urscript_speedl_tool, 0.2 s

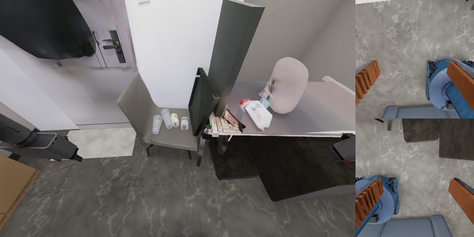R 490 360 154, 0 99 12, 100 0 0, 68. L -396 426 186, 1 100 9, 100 -1 -3, 68. Base. Head 0 48. Camera 813, 0 74 67, 100 0 0

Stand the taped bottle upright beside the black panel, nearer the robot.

speedl(in_tool([0.000, 0.000, 0.000, 0.00, 0.00, 0.00]), a=5) # right
rq_move(0) # right
speedl(in_tool([0.000, 0.000, 0.000, 0.00, 0.00, 0.00]), a=5) # left
rq_move(0) # left
set_base([0.049, -0.010, -0.05])
set_head([0.00, 0.00])
